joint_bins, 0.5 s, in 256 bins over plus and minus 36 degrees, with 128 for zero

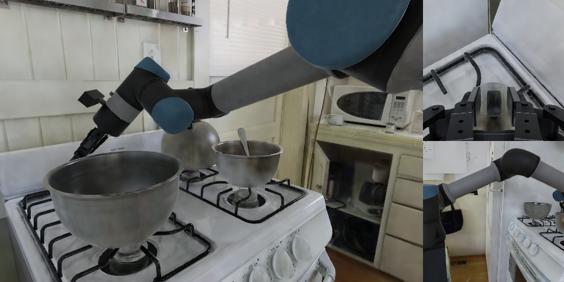R joints -197 -26 45 -139 -57 -45, 977 -20 118, 55 40 -73, 60 -80 1, 27. Camera 392 366 315, 47 -85 -23, -88 -48 0

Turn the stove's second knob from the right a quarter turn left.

128 126 129 129 128 128 80
